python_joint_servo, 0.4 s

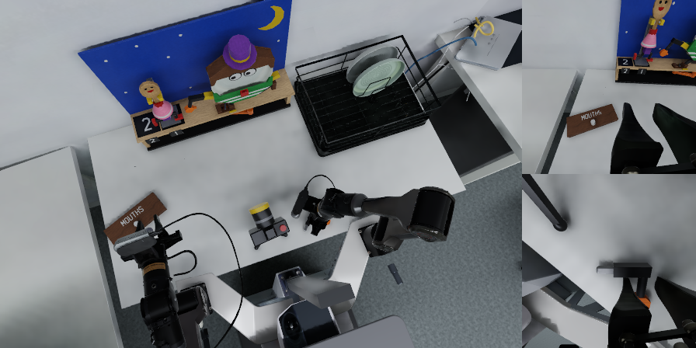R joints 49 85 -26 0 34 1, 118 -152 13, -1 2 -100, 75 -66 -2, 36. L joints 1 28 -32 3 35 -4, 215 307 265, 89 5 -45, 5 -100 -1, 35. Camera 23 72 1080, 26 -8 -96, -32 -95 0
right.servo_j([0.864, 1.479, -0.454, 0.003, 0.597, 0.021])
right.gripper.move(0.036)
left.servo_j([0.012, 0.490, -0.553, 0.059, 0.605, -0.067])
left.gripper.move(0.035)

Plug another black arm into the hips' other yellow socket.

right.servo_j([0.864, 1.479, -0.453, 0.003, 0.597, 0.021])
right.gripper.move(0.000)
